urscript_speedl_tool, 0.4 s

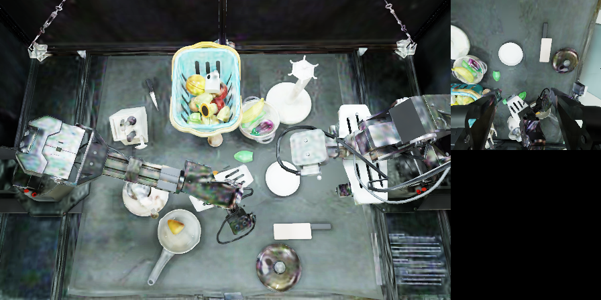R 202 556 144, -9 100 0, 5 0 -100, 61. L -19 825 183, -13 94 32, 87 -5 49, 33. Camera 910, 1 95 31, 100 -1 0

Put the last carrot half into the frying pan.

speedl(in_tool([0.000, 0.000, 0.000, 0.00, 0.00, 0.00]), a=5) # right
rq_move(0) # right
speedl(in_tool([-0.043, -0.088, -0.025, 0.07, -0.13, -0.13]), a=5) # left
rq_move(255) # left
